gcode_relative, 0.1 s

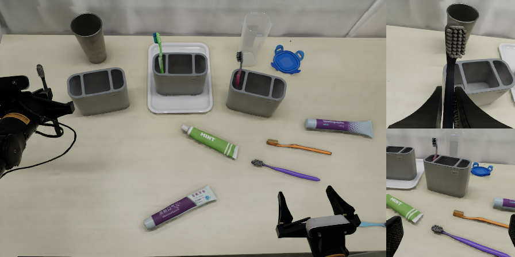R 177 -277 189, 95 13 -29, 15 -99 4, 99. L 374 297 230, 83 0 -56, 6 -99 8, 8. Camera 0 -8 879, 43 -3 -90, 2 -100 5

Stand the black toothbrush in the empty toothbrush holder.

T2 G91 G1 X0.5 Y-0.4 Z0.1 A0.0 B0.0 C0.0 S0.0
